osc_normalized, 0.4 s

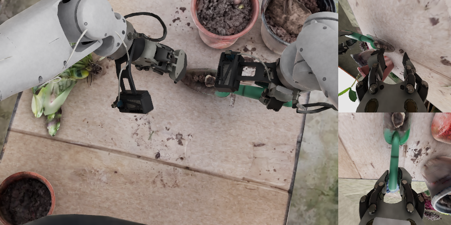R 473 -129 68, -6 17 -98, 100 3 -6, 23. L 482 62 39, 3 -64 -77, -3 77 -64, 45. Camera 202 -6 1024, 19 5 -98, 25 -97 0

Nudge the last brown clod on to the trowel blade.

[0.020, 0.008, -0.001, -0.014, 0.010, 0.000, 1.00, 0.019, 0.005, -0.031, 0.000, 0.000, 0.000, 0.25]
